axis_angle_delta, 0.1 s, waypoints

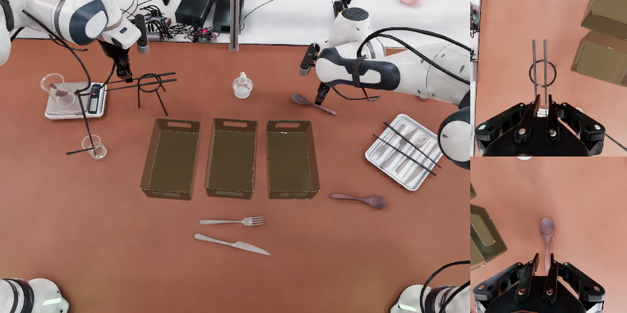R 686 -308 59, -1 0 -100, 92 -40 -1, 30. L 666 339 177, 1 0 -100, -97 -22 0, 23. Camera -5 5 961, 45 -1 -89, 1 -100 2

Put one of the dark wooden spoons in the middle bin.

right position: 0.6 0.1 0.1; rotation: -0.09 -0.68 0.73 0.8; gripper: 3.0
left position: -0.1 0.1 0.1; rotation: 0.69 0.39 0.60 0.2; gripper: 2.3
